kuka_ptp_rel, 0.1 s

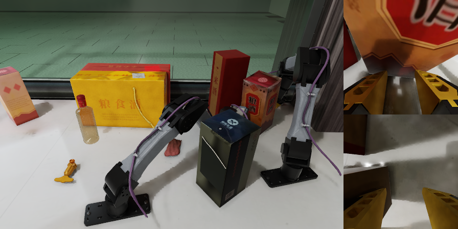R joints -27 116 90 -63 -16 -48, 362 -447 59, 13 25 -96, 36 -92 -19, 64. L joints -63 149 96 40 10 -18, 280 -302 35, 28 -93 -22, -88 -34 34, 50. Camera -433 238 619, 82 -19 -54, -22 -97 0

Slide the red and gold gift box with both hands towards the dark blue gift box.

R: PTP_REL {A1 0.01, A2 -0.07, A3 -0.09, A4 0.09, A5 -0.01, A6 0.05}
R: GRIP(64.2)
L: PTP_REL {A1 0.06, A2 -0.19, A3 -0.15, A4 -0.01, A5 0.09, A6 0.02}
L: GRIP(50.1)
